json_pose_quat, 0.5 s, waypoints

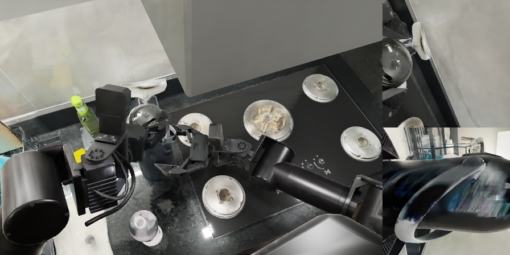R 486 37 134, 46 88 -11, 88 -47 0, 102. L 496 30 316, 72 -44 -54, -53 -85 -1, 78. Camera 143 56 861, 44 -17 -88, -37 -93 0
{"right": {"position": [0.486, 0.037, 0.134], "rotation": [0.344, -0.639, -0.384, -0.570], "gripper": 0.102}, "left": {"position": [0.496, 0.030, 0.316], "rotation": [0.126, 0.843, -0.246, 0.461], "gripper": 0.078}}

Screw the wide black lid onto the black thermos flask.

{"right": {"rotation": [0.344, -0.640, -0.383, -0.570], "gripper": 0.090}, "left": {"position": [0.493, 0.029, 0.315], "rotation": [0.205, 0.784, -0.398, 0.430], "gripper": 0.037}}
